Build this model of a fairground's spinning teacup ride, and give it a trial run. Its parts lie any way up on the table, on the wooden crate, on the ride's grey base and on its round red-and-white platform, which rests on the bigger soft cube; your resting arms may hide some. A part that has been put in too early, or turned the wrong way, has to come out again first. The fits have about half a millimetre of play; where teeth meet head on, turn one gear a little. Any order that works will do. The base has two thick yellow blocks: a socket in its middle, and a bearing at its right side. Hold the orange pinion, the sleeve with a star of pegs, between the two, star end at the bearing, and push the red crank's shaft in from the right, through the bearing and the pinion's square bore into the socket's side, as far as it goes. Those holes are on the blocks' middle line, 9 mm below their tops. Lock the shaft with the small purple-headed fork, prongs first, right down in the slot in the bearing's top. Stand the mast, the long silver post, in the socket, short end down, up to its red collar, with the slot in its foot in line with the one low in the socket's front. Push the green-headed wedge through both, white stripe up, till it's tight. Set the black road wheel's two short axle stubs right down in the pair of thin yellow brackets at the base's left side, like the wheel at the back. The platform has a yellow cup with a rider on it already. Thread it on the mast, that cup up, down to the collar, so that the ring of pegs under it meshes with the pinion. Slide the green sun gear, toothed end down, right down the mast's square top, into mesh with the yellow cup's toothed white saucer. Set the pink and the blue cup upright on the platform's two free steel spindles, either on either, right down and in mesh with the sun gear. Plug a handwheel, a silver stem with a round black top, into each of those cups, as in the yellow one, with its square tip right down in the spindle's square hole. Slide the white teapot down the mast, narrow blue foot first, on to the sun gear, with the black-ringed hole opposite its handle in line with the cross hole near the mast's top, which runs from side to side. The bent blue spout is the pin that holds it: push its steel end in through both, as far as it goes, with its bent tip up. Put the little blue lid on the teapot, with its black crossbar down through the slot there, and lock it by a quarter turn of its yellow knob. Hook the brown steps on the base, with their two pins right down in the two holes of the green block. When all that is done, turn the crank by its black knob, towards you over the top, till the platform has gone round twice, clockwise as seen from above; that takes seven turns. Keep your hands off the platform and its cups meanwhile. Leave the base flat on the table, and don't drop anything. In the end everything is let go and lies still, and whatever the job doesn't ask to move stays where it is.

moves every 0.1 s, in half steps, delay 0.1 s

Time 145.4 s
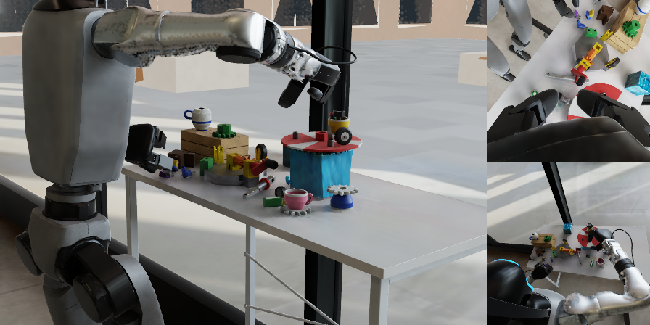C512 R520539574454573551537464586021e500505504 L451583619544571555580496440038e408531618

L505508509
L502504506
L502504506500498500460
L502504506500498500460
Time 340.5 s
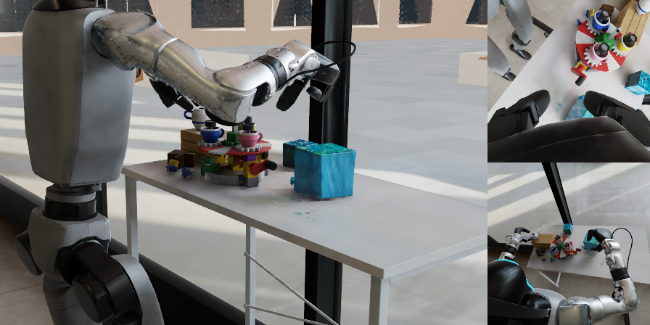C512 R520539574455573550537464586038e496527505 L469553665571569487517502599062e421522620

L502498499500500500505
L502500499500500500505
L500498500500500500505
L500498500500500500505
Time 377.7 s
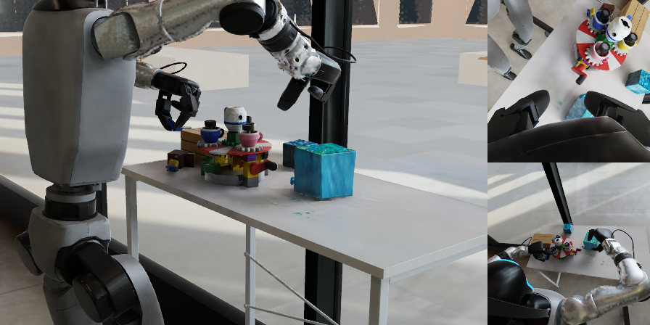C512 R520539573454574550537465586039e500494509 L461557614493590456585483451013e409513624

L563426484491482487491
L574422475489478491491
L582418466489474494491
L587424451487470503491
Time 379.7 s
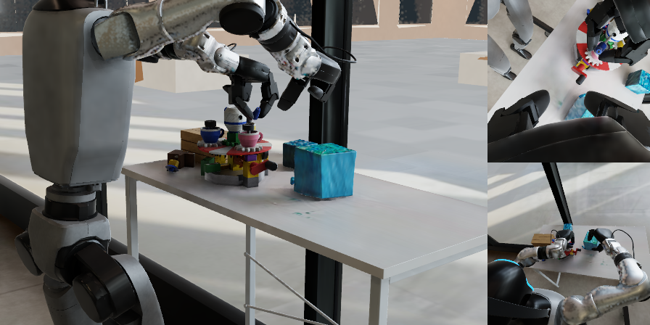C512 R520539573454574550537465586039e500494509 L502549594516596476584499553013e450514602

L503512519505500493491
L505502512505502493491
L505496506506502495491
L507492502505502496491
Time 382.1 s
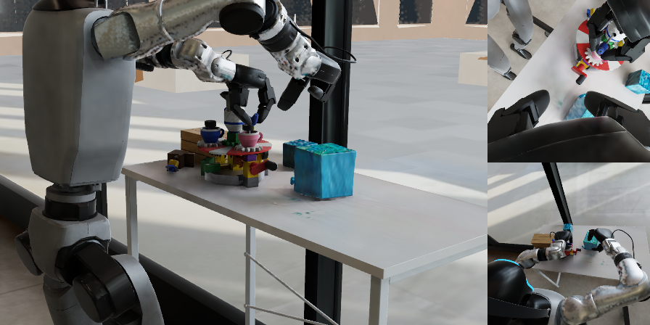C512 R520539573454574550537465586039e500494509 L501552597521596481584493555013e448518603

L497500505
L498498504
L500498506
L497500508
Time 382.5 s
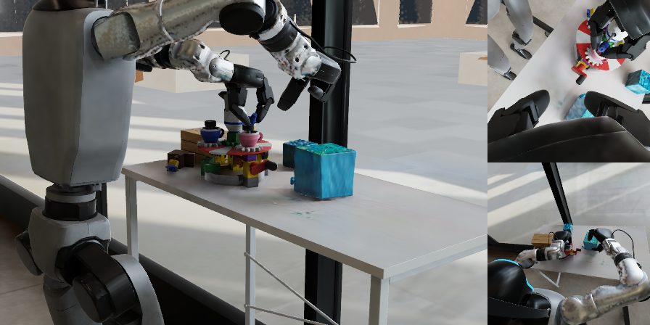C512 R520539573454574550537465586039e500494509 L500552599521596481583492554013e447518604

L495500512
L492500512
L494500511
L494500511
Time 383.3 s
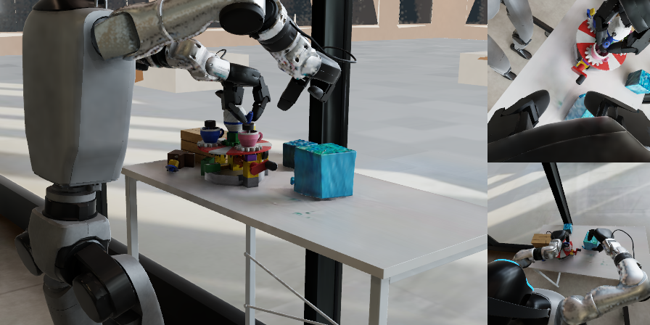C512 R520539573454574550537465586039e500494509 L499552602522596481584492554013e445518608

L495500510
L493500514
L493500514e494486511
L493500514e494486511
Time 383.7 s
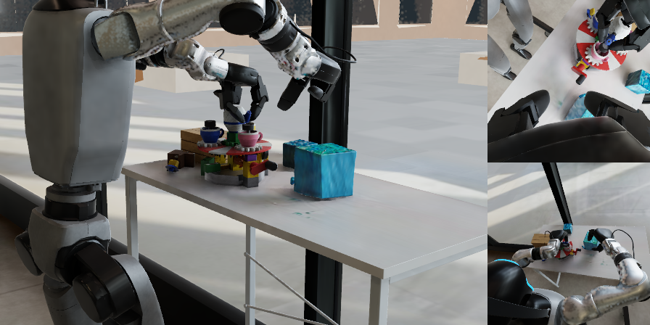C512 R520539573454574550537465586039e500494509 L498552604522596481583492554013e444517609

L491502511
L494500511
L495500507
L495500507
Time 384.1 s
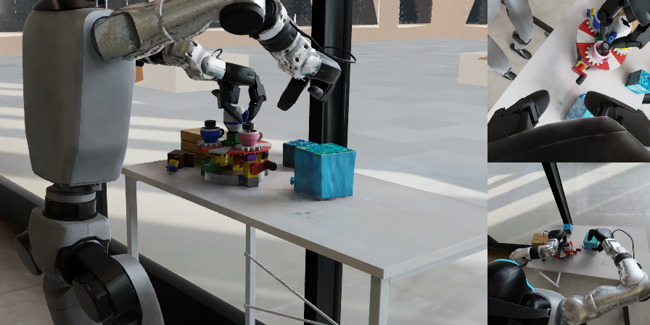C512 R520539573454574550537465586039e500494509 L497552606522596481584492554013e443516611

L497500505
L497500505
L498502507
L497502505
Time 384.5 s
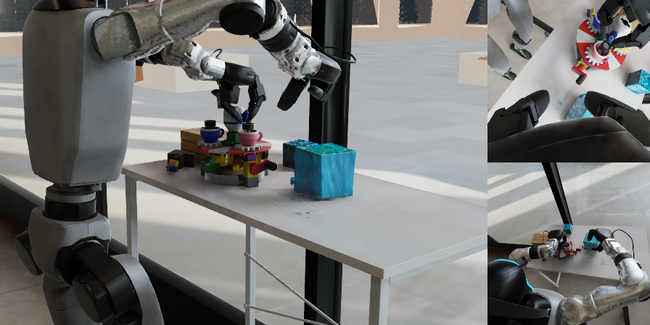C512 R520539573454574550537465586039e500494509 L496552606522596481584492553013e442516611

L498500504
L500500503
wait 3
L500500500497500505491
L499500498494502511491
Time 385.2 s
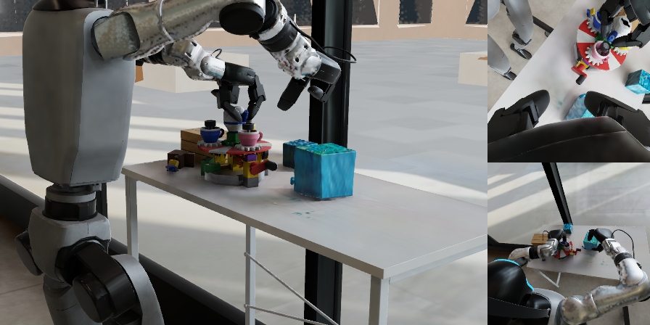C512 R520539573454574550537465586040e500494509 L496552607521596480584492553013e442515611

L498500501492502515491
L500500500500500500491
L500500500500500500491
hold
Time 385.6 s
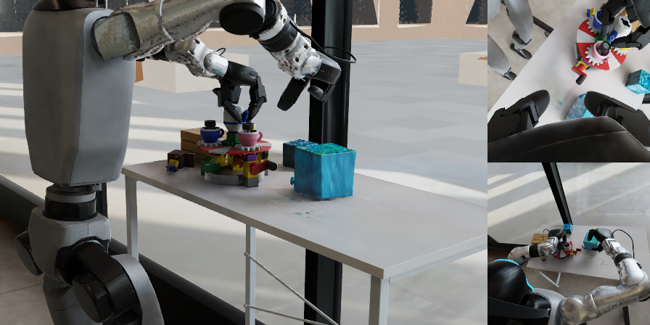C512 R520539573454574550537465586040e500494509 L496552607517596478585498553013e443513611

hold
hold
hold
L500500500500500500519
L500500500500500500519
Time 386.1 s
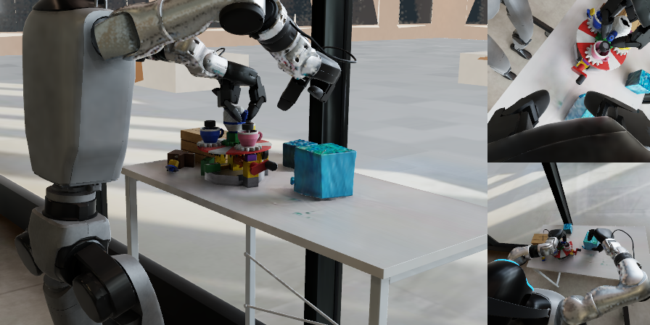C512 R520539573454574550537465586040e500494509 L496552607516596478585498553013e443513611

L500500500500500500515
L502498499500500500509
L502498499500500500507
L502498499500502500506
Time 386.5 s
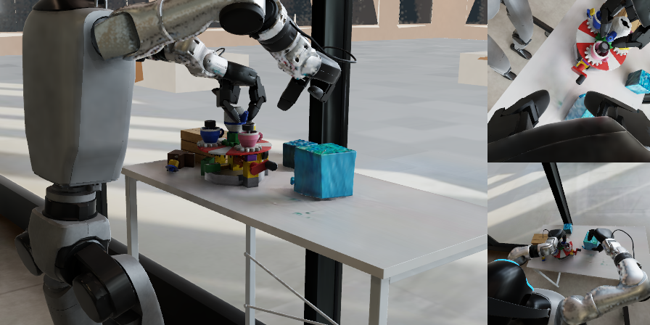C512 R520539573454574550537465586040e500494509 L496552607516596478584498554020e443513611

L502500499500502500505
L502500499500502500505
L502500499500500497505
L502500499500500497505
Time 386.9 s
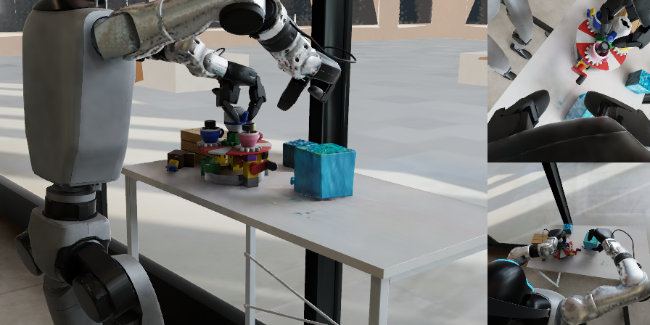C512 R520539573454574550537465586040e500494509 L496552607516596478584498554020e443513611

L502498499502500499505
L500500497500500500505
L499500498500500500505
L500500500500500500505
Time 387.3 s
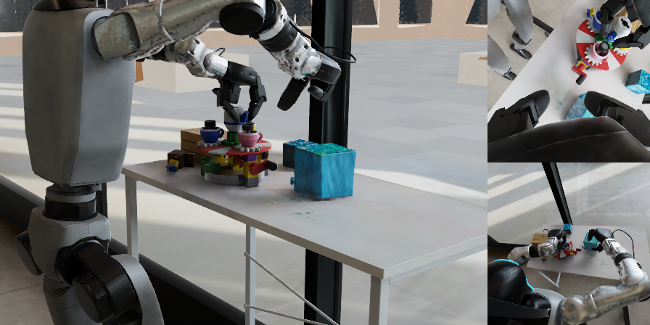C512 R520539573454574550537465586040e500494509 L496552607517596478584497554020e443513611

L500500500500500500505
L500500503500500500505
L498500501500500500505
L498488504500500500505
L495476507500500500505
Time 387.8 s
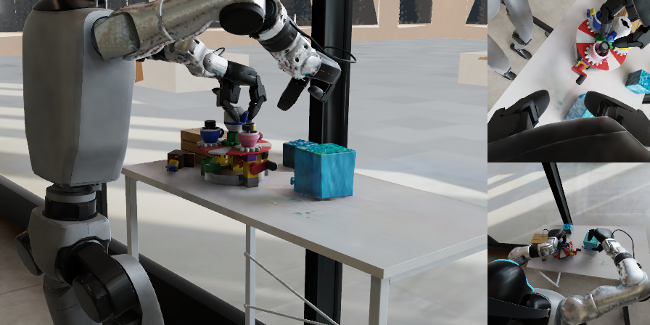C512 R520539573454574550537465586040e500494509 L496552607517596479585497553020e443513611

L491456508497500503505
L487444509495500504505
L491430524500508500520
L497426540506518495520
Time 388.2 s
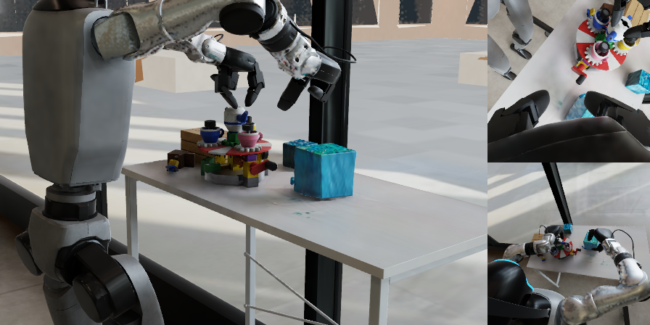C512 R520539573454574550537465586040e500494509 L495543610517596479585497553022e441507613

L506428559524534487517
L512434572537546481511
L505454575548558485508
L495470573555562489507
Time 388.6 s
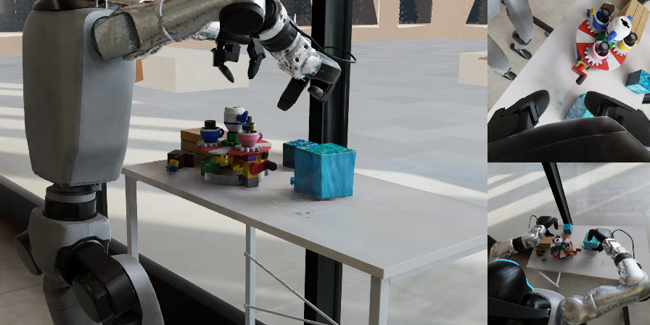C512 R520539573454574550537465586040e500494509 L495531622522597489592483536034e433499618

L475502562554564501506
L460526554549566510506
L433564542537564524505
L416586534526564533505
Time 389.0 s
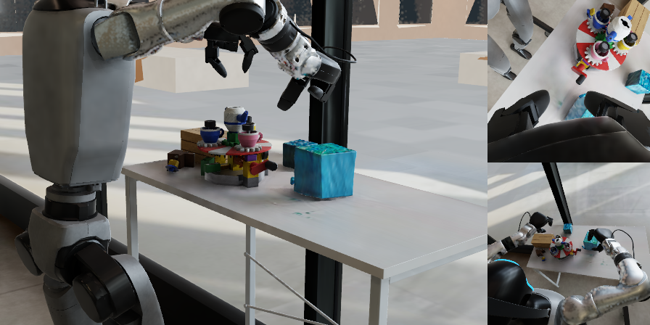C512 R520539573454574550537465586040e500494509 L489532635522597511598479493035e423498622

L404598521512554535505
L401596512502546536505
L405590501489534530505
L408584495483528529505
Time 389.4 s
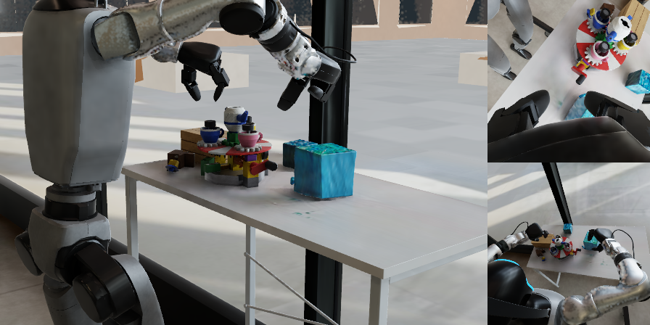C512 R520539573454574550537465586040e500494509 L471549640504599514591501459035e417501624

L416576492477518523505
L423570491475512520505
L437566486474506512500
L450564485473500508500e494544500
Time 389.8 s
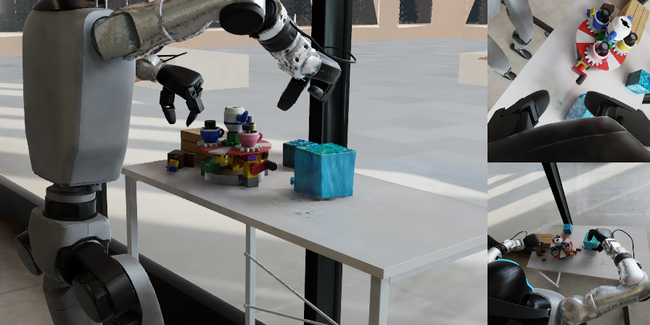C512 R520539573454574550537465586040e500494509 L460560639494600502586506450036e415505624

L473560484475494498500e499550498
L494550487478490490500
L513534494486488483500
L517530498491486484500
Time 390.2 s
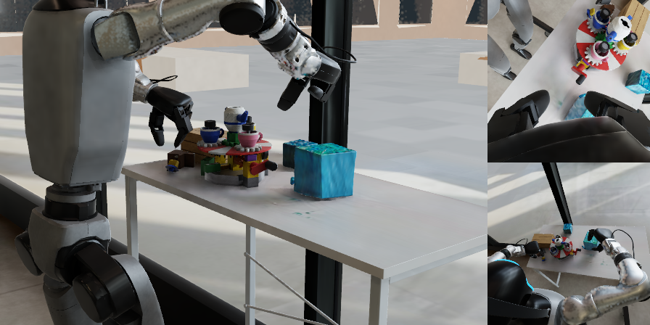C512 R520539573454574550537465586040e500494509 L455571636493599488586500450036e415513624

L513516502495488488500
L508504506496490493500
L502498506497494497500
L500498503497494497500
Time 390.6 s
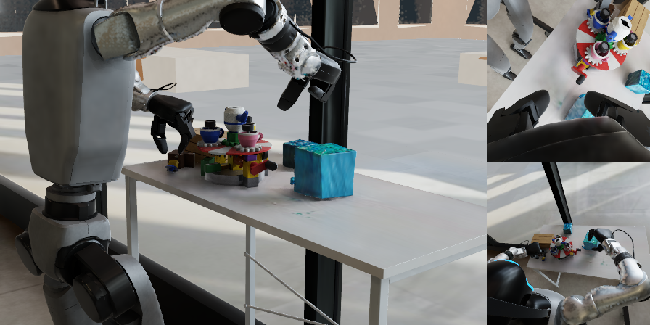C512 R520539573454574550537465586040e500494509 L456574635499599486588495453036e416516623

hold
hold
hold
hold
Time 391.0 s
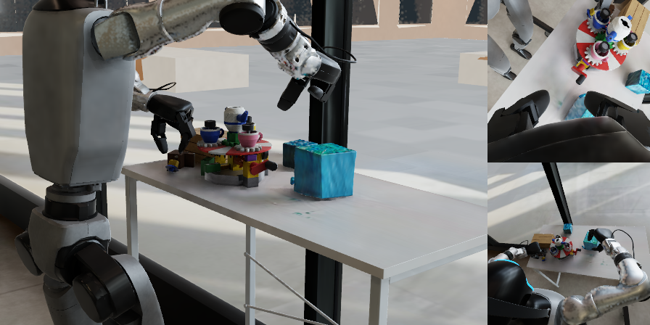C512 R520539573454574550537465586040e500494509 L457574635500599485589493454036e416516623

L498502504
hold
hold
hold
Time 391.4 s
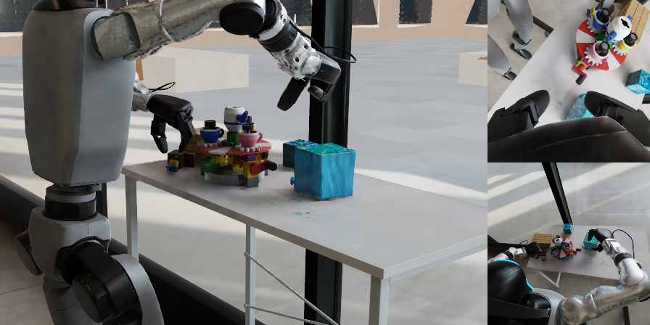C512 R520539573454574550537465586040e500494509 L456574636501599485589493455036e416517623

hold
L500508497
L502516496
L500522497
L500522500
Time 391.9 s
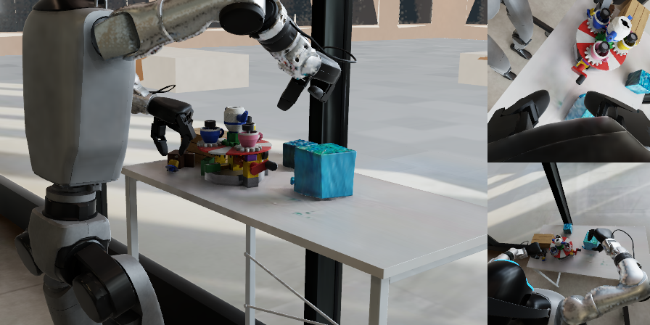C512 R520539573454574550537465586040e500494509 L457576635501599484589492455036e417518622

L498516501
L498514501
L498514501
L500516500
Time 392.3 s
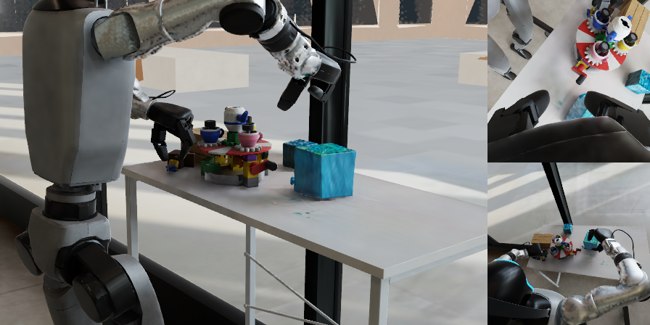C512 R520539573454574550537465586040e500494509 L457579635501599484589492456036e418520622

L498516501
L498514501
L497510500
L497504503
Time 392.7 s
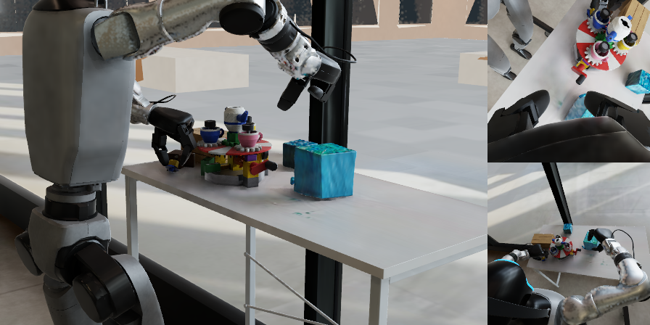C512 R520539573454574550537465586040e500494509 L457581634501599484589492456036e419522621

L496502501501502502461
L497502503503502503461
L497502500501500502473
L497502500501500502484
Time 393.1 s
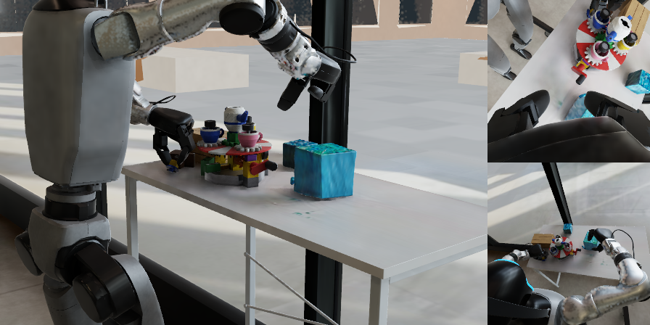C512 R520539573454574550537465586040e500494509 L457581635501599485589492456020e420523620

L498502501501500502484
L498502501500500503484
hold
hold
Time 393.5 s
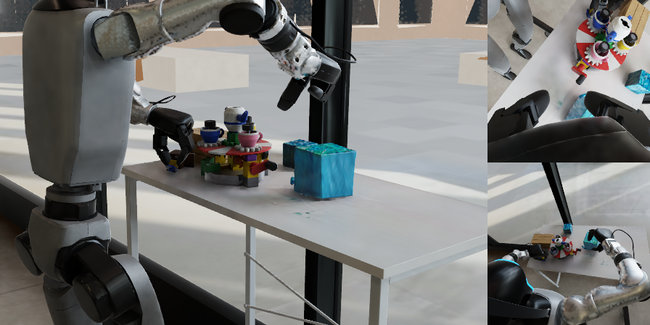C512 R520539573454574550537465586040e500494509 L457581634501599485589492455020e420523621

hold
hold
L500490500
L500478500
L500452500497498497490
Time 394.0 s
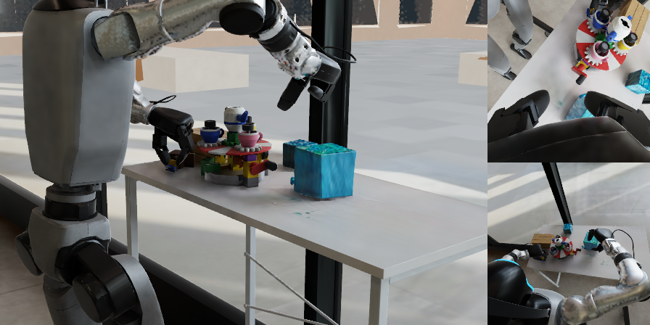C512 R520539573454574550537465586040e500494509 L456581635498599485589495455020e419521621

L504428502493496492490
L518400500496494493490
L530386492500492494490
L554386479513490502490
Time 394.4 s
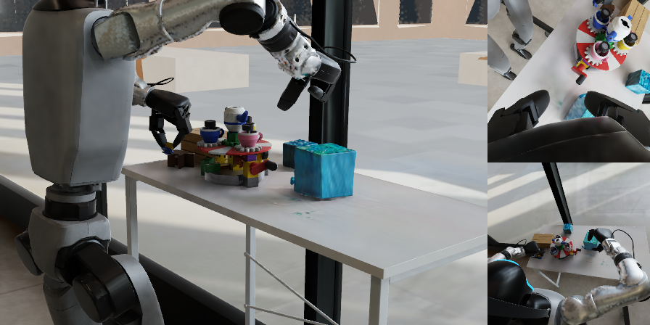C512 R520539573454574550537465586040e500494509 L455569637498599486591496458020e414512624

L571396469522486510490
L576414465530484519490
L564430470534478524490
L547442478535474525490
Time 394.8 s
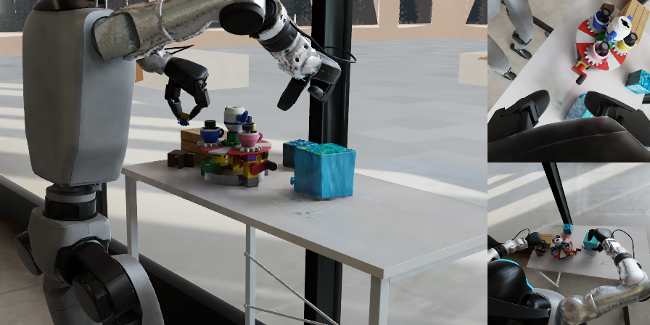C512 R520539573454574550537465586040e500494509 L465553633487599502593513466020e413501624

L537446478537472524490
L527444482538466522490e543484492
L521442482541464520490e552486486
L520430480549456513490
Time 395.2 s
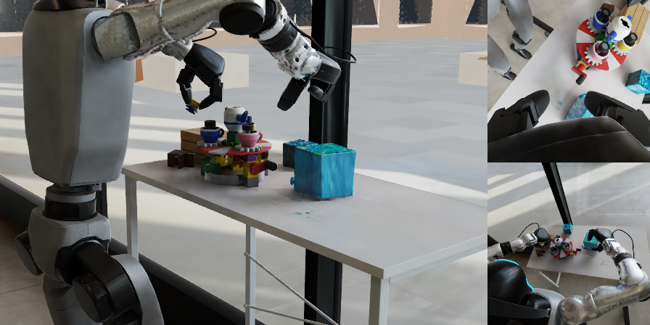C512 R520539573454574550537465586040e500494509 L470544627463590521591540491020e423496621

L520422477556450507490
L520430472554446492490
L523440469551446479490
L539458466540458460490
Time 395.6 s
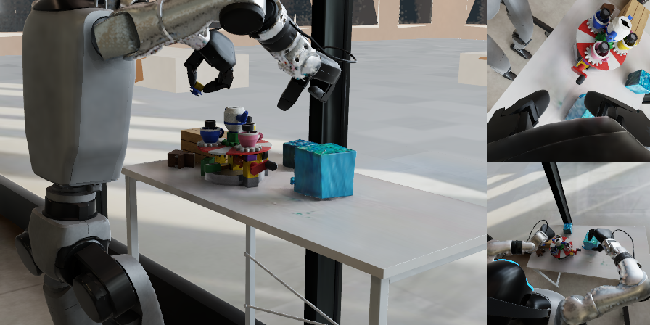C512 R520539573454574550537465586040e500494509 L474534621451580535587542526020e434493616

L553474467533468447490
L564490479522484441490
L572496485517494440490
L568502499514502446490
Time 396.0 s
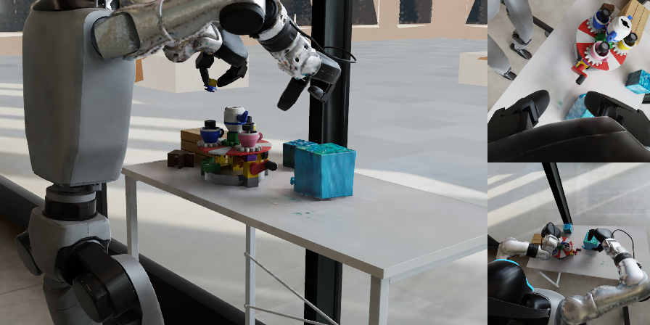C512 R520539573454574550537465586040e500494509 L482534613465584542588514546020e446495607

L563506506514506453490
L546510510511506464490
L535516507509506474490
L523512502507506483490e498546501
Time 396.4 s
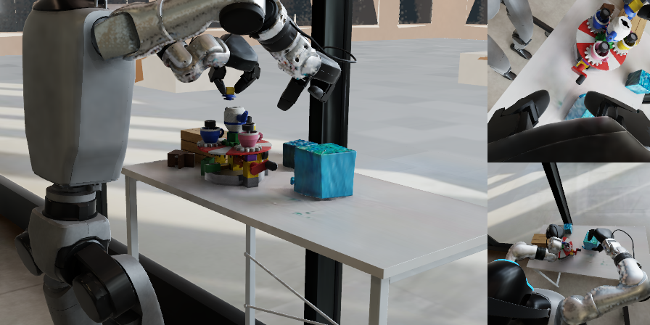C512 R520539573454574550537465586040e500494509 L490539614484587547589492546020e450504604

L516510500505506488490e497538503
L516494500505506490490
L511490498505504493490
L510490496503504495490
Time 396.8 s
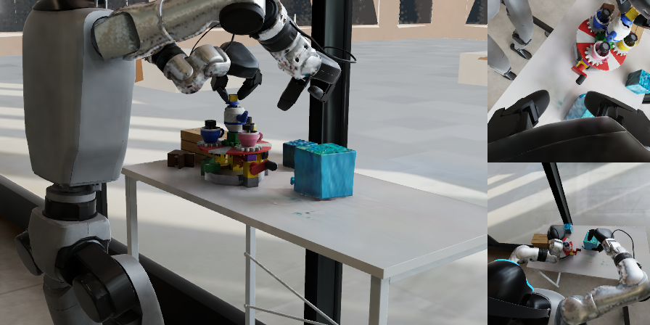C512 R520539573454574550537465586040e500494509 L491543615488587548588487545020e449510605

L509492495502504496490
L509490498
L509490498
L507492496
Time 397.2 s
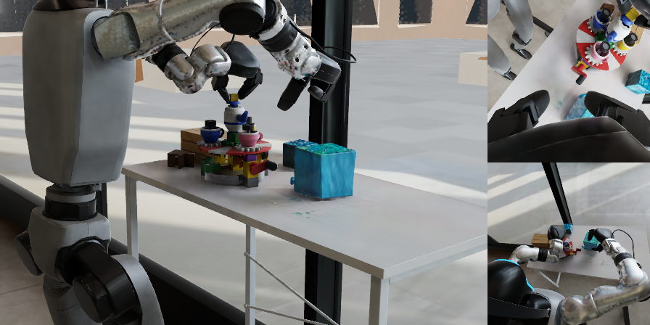C512 R520539573454574550537465586040e500494509 L491542614489587548588487545020e449510604

L504494499
L502496499
hold
hold
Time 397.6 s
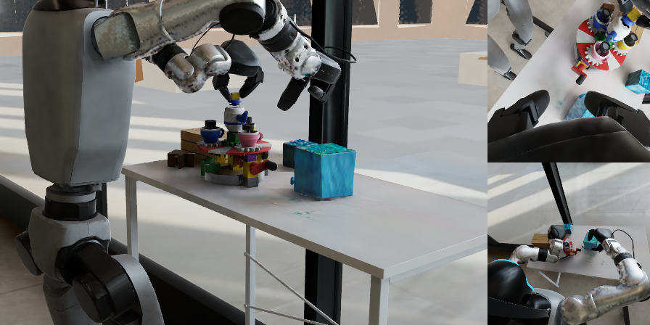C512 R520539573454574550537465586040e500494509 L492542614491587549589485543020e449510605

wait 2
L500502500
L500504503501502502490
L500506503
L498510501
L499512498
L499514498
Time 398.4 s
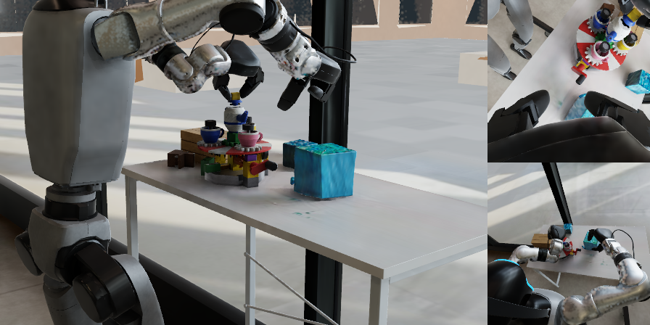C512 R520539573454574550537465586040e500494509 L492542615491587549589485543020e449511605

L500516500e493528504
L500520500e491532502
L502512499
L502504499
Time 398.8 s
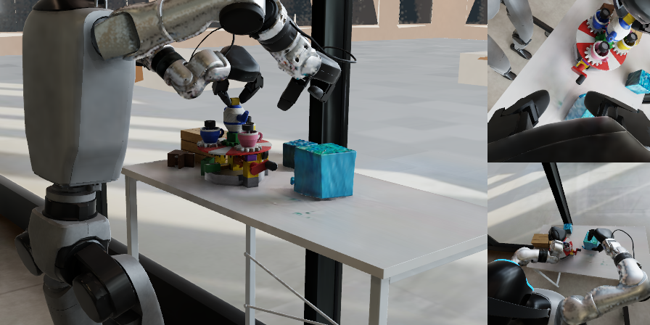C512 R520539573454574550537465586040e500494509 L492545615491587549589485543020e448514605

hold
L499506498
L499506498
L499506498
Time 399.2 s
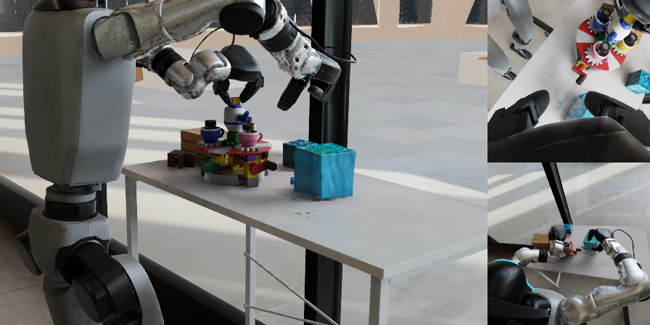C512 R520539573454574550537465586040e500494509 L492545615491586550589485542020e448515605

hold
hold
hold
L500502500500508500490
L500500500500516500490
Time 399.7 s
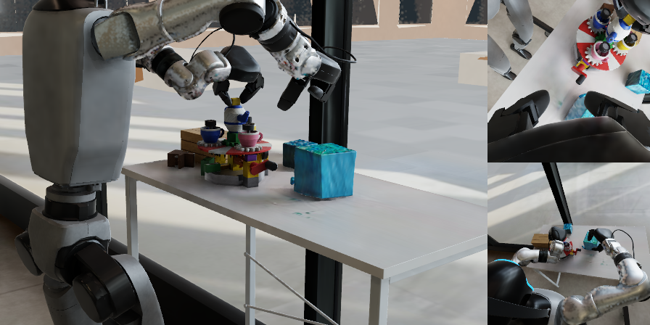C512 R520539573454574550537465586040e500494509 L492545615492586550590485542020e447515606

L500500497500530500490
L500500497500540500490
L502500496500546500490
L502500493498548501490
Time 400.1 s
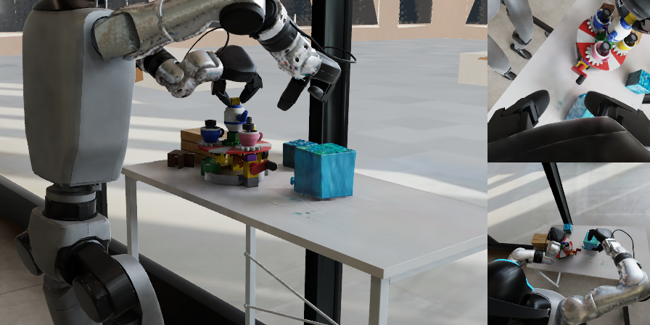C512 R520539573454574550537465586040e500494509 L491545616502586551596484522020e442515611

L502500493498546501490
L502500493498546501490
L500498494498546501490
L500498494498548501490
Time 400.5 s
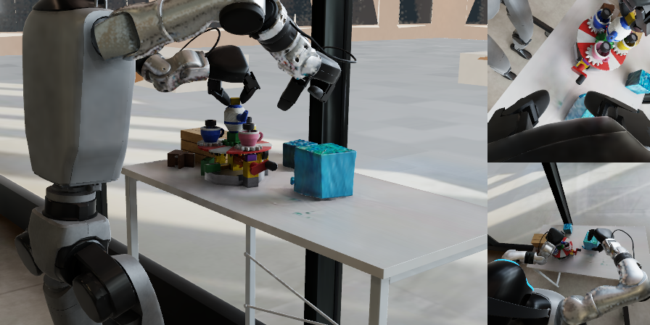C512 R520539573454574550537465586040e500494509 L491545617514585550599484499020e435516617

L500500494498546501490
L502498496498546501490
L500500497497546503490
L499500496497546503490e464492513
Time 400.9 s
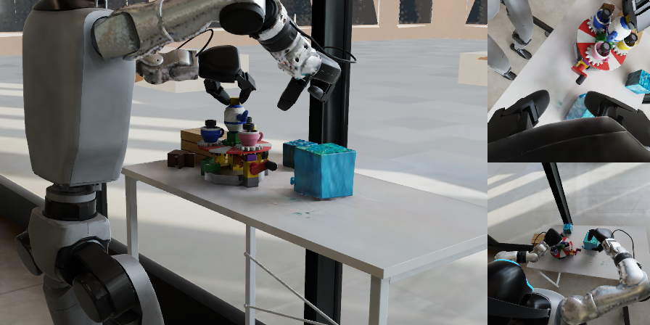C512 R520539573454574550537465586040e500494509 L490545619527585545594485471020e427514621

L500500494497546503490e471492509
L502498496498546501490
L500498497497546503490
L500500497497546503490
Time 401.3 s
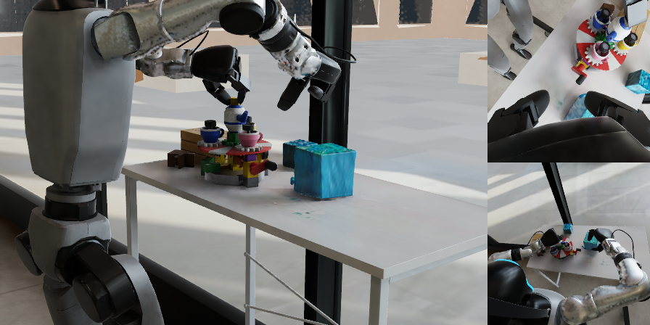C512 R520539573454574550537465586040e500494509 L491545620539585535581486443020e422511623

L500500497496544501490
L499500498496544501490
L499500498497544503490
L499498498500542503490
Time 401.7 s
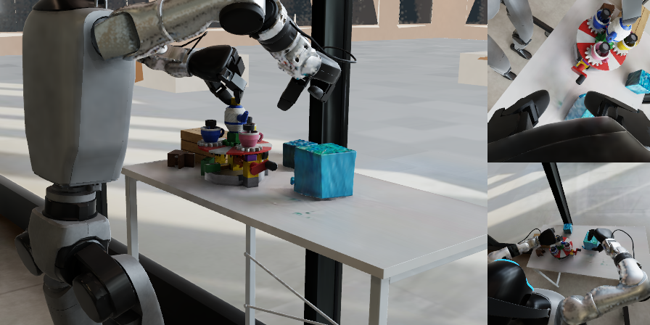C512 R520539573454574550537465586040e500494509 L491545621546585524565485425020e423509623

L499498498498536501490
L497498500498532501490
L498498501498524501490
L498500501498520501490
